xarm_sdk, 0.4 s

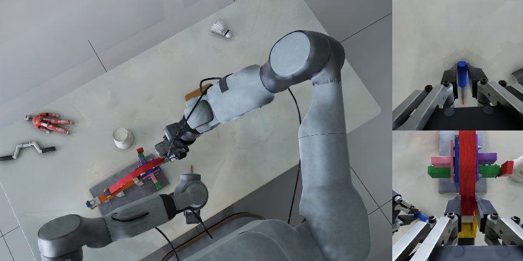R 379 -6 146, -1 47 -88, 100 3 1, 19. L 255 -43 16, 14 -8 -99, 46 89 0, 13. Camera 143 0 1365, 21 -12 -97, -48 -88 0
right.set_servo_cartesian([379.5, -6.3, 146.2, 179.7, -27.9, 92.0])
right.set_gripper_position(163)
left.set_servo_cartesian([255.1, -42.5, 16.3, -179.9, 9.3, 152.7])
left.set_gripper_position(113)

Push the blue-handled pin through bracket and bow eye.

right.set_servo_cartesian([379.5, -6.3, 146.2, 179.8, -28.0, 92.1])
right.set_gripper_position(0)
left.set_servo_cartesian([248.8, -39.5, 80.6, -172.0, 12.4, 162.5])
left.set_gripper_position(0)
